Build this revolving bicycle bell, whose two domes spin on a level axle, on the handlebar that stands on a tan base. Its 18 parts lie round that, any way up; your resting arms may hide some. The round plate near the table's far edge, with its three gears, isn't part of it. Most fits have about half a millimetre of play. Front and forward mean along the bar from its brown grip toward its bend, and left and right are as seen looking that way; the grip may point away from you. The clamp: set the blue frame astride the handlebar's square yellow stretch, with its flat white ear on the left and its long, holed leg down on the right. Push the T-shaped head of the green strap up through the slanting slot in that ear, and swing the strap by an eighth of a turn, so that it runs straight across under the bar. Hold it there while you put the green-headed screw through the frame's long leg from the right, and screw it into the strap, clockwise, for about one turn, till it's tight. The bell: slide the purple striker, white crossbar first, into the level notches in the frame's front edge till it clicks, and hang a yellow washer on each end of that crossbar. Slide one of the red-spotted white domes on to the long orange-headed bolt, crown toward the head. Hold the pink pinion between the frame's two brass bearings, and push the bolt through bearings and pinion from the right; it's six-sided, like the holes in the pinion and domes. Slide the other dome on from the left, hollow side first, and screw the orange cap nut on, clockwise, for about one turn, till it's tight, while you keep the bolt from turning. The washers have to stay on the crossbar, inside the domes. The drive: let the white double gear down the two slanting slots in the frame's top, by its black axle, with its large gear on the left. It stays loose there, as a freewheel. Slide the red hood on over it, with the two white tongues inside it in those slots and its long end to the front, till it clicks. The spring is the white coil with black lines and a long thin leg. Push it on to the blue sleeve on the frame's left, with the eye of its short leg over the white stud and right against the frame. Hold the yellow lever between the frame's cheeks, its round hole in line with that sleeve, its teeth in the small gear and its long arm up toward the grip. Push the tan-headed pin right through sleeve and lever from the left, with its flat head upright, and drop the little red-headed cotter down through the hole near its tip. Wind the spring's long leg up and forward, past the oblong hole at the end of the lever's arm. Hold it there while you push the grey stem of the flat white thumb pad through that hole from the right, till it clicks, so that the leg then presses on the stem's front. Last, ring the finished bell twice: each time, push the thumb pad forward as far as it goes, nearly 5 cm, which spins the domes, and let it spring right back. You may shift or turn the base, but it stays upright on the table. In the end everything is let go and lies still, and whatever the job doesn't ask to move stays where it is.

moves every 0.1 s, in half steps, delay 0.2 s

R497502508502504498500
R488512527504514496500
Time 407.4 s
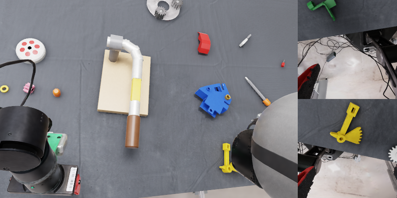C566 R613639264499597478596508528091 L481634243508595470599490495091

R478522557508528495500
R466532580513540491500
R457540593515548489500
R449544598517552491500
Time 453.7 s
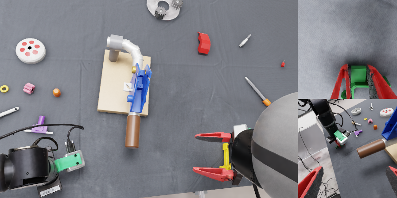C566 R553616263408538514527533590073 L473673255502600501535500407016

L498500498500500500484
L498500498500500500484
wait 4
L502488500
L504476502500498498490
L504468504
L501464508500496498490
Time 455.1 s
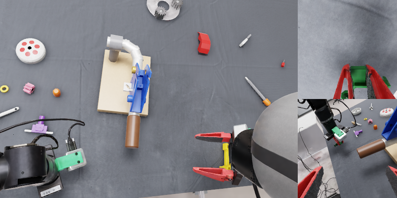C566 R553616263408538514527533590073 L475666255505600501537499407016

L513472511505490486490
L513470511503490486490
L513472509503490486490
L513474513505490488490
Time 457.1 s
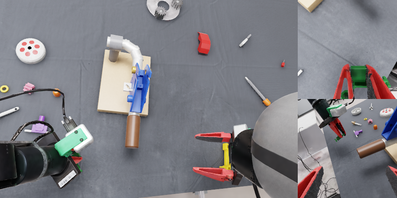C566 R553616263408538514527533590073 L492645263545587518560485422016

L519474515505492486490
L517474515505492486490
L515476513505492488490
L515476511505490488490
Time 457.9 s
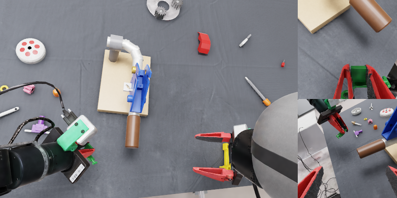C566 R553616263408538514527533590073 L499636267558576527566475429016

L515480509505492490490
L520478507503492488490
L521474510503494486490
L523476510503494484490
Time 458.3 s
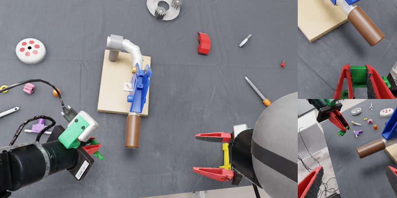C566 R553616263408538514527533590073 L502632270562571533569471433016

L521476510505492486490
L520478507503492488490
L523476508503494486490
L525474510505494484490
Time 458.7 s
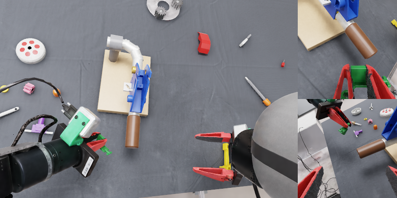C566 R553616263408538514527533590073 L505628272566564539570466437016

L525474508505492484490
L522478506503494486490
L522478506503494488490
L521476508503492486490
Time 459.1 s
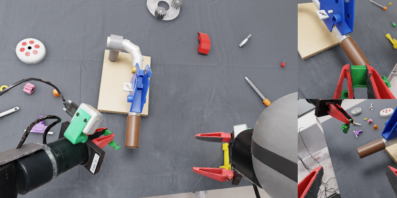C566 R553616263408538514527533590073 L509624274569557544570461441016

L523474508505494484490
L521476510503492486490
L520482507503494490490
L522480506505494488490
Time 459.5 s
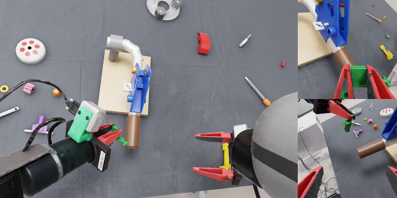C566 R553616263408538514527533590073 L513619276572548550570454445016

L521478508503492486490
L523476508503492486490
L523474508503492486490
L522478506503494486490
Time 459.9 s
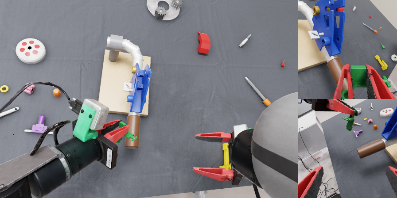C566 R553616263408538514527533590073 L516616278572541556569450448016

L522478506503494486490
L521476510503492486490
L525474508505494486490
L525474508505494484490
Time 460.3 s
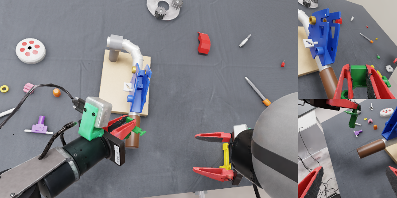C566 R553616263408538514527533590073 L520612279572534561567445451016

L522478506503494486490
L522478506503494486490
L523474508503492484490
L525472508503492484490
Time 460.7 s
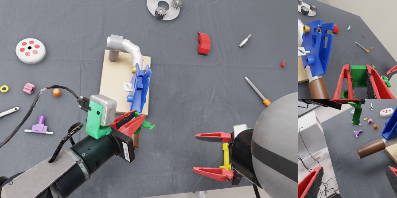C566 R553616263408538514527533590073 L523608281571526565565440453016

L526472506503492484490
L524476506503494486490
L524476506503494486490
L521474508503494484490
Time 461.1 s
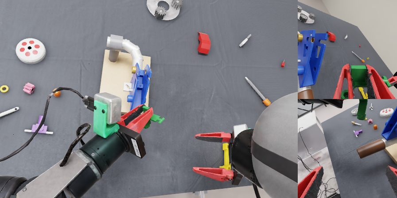C566 R553616263408538514527533590073 L527604283569518571562435456016

L526472506503494482490
L523472508503492484490
L524476506503494486490
L524474506503494484490
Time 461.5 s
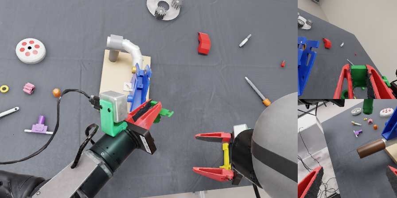C566 R553616263408538514527533590073 L530600285565510575559430459016

L521474508503492484490
L525474510503492484490
L525474510503492482490
L521478508503494486490
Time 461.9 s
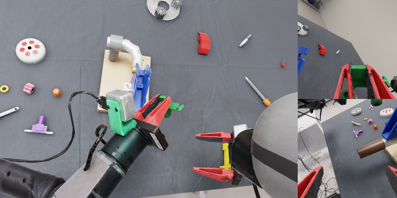C566 R553616263408538514527533590073 L534595287561503579554426460016

L521480508503494486490
L521476510503492486490
L523476508503492484490
L525472508505492484490
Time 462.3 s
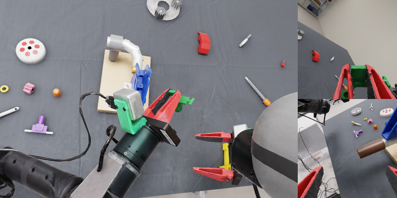C566 R553616263408538514527533590073 L537592289556496583550422462016

L521480508503494488490
L514486503501498492490
L504494502
L500496502
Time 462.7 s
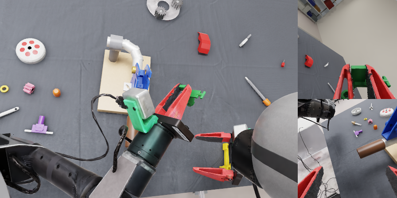C566 R553616263408538514527533590073 L540588290552490585545419463016

L500496502
L500496502
L500496502
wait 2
R498498504504500500500
R493492516512504503500
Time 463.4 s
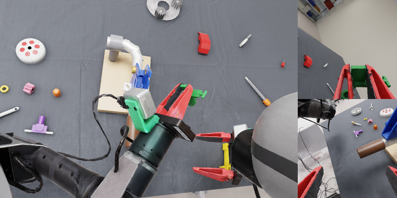C566 R553616263408538514528533590073 L540588290552490585545418463016

R488484529523508508500
R483474537531510512500
R481466541535512513500
R483458545539516515500
R482448547541518517500
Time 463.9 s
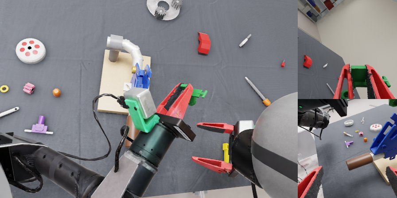C566 R551611271408527529533514593073 L540588290552490585545419463016

R489446543537520517500
R493446536535520519500
R496452528529518516500
R499466520519514511500
